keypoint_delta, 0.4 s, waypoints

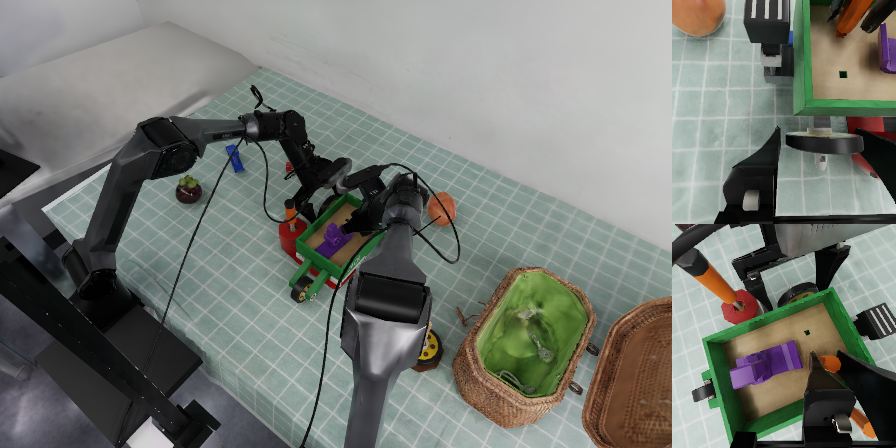R 54 729 578, -25 87 43, 86 0 51, 28. L -21 781 657, 39 86 -32, -63 0 -78, 89. Camera 826, 0 79 62, 100 1 0

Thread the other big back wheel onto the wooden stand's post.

R501500499516498512481498492 L500500500514499517486499483
